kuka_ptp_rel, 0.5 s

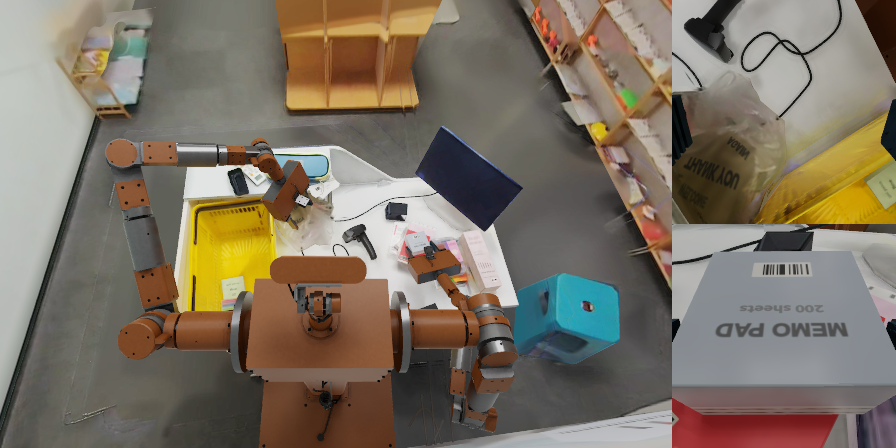R joints 74 -83 -73 -107 49 43 -44, 398 -350 101, 84 22 -49, 25 -97 -1, 88. L joints -30 77 26 -99 -133 56 49, 409 75 344, -15 -30 -94, -90 43 0, 88. Camera -176 -23 1370, 47 -1 -88, -1 -100 1

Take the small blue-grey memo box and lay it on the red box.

R: PTP_REL {A1 -0.50, A2 -0.08, A3 3.44, A4 -9.68, A5 -3.78, A6 9.72, A7 6.62}
L: GRIP(88.0)
